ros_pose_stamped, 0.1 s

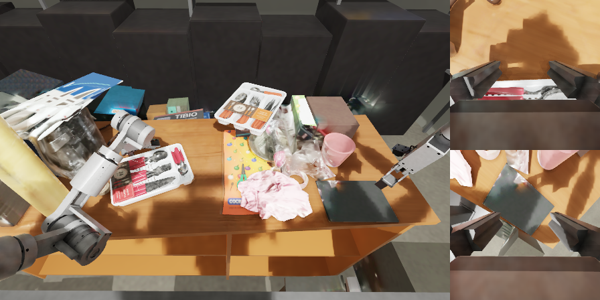R 487 -495 178, 18 -1 -98, 59 -80 12, 74. L 729 353 26, 45 18 -87, 36 -93 0, 74. Base. Head 0 47. Camera 104 -1 713, 68 0 -74, 0 -100 0
right_pose: {position: {x: 0.4868, y: -0.4950, z: 0.1782}, orientation: {x: 0.944, y: 0.317, z: 0.086, w: 0.034}}
right_gripper: {position: 0.0742}
left_pose: {position: {x: 0.7285, y: 0.3526, z: 0.0257}, orientation: {x: -0.951, y: -0.178, z: -0.247, w: 0.046}}
left_gripper: {position: 0.0742}
base: {forward: 0.0000, left: 0.0000, turn_left: 0.000}
head: {pan: 0.000, tilt: 0.819}

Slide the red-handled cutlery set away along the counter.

right_pose: {position: {x: 0.4867, y: -0.4943, z: 0.1780}, orientation: {x: 0.944, y: 0.317, z: 0.086, w: 0.034}}
left_pose: {position: {x: 0.7078, y: 0.3238, z: 0.0266}, orientation: {x: -0.961, y: -0.118, z: -0.247, w: 0.027}}
base: {forward: -0.0001, left: 0.0001, turn_left: 0.000}
